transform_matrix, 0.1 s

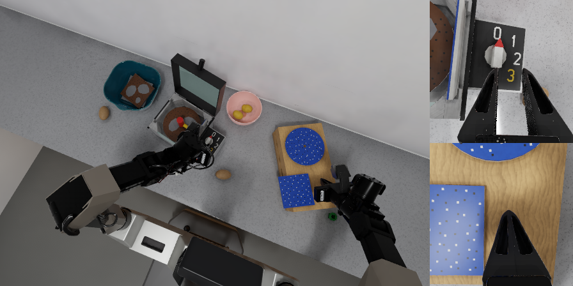R 398 -291 136, 46 25 -85, 50 -86 2, 0. L 355 139 173, 63 -24 -74, -11 -97 22, 24. Camera 204 38 907, 22 9 -97, 38 -92 0
right matrix: 0.731 0.505 0.460 0.398 0.437 -0.863 0.254 -0.291 0.525 0.015 -0.851 0.136; gripper: 0.000
left matrix: 0.766 -0.113 0.633 0.355 0.058 -0.968 -0.243 0.139 0.640 0.223 -0.735 0.173; gripper: 0.024

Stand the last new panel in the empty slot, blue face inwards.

right matrix: 0.739 0.488 0.464 0.413 0.423 -0.873 0.244 -0.293 0.524 0.016 -0.851 0.137
left matrix: 0.754 -0.081 0.652 0.348 0.169 -0.935 -0.311 0.110 0.635 0.345 -0.691 0.167; gripper: 0.026
